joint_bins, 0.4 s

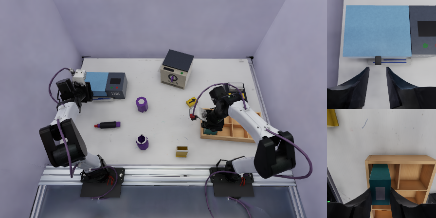R joints 18 78 55 -61 -14 -66, 212 -222 90, 1 26 -96, 100 -9 -2, 35. L joints 23 86 50 -1 19 14, 393 412 112, 82 -1 -58, -2 -100 -1, 35. Camera -150 10 957, 47 1 -88, 0 -100 -1

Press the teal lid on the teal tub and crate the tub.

127 131 122 136 127 127 0 128 128 128 128 128 128 106
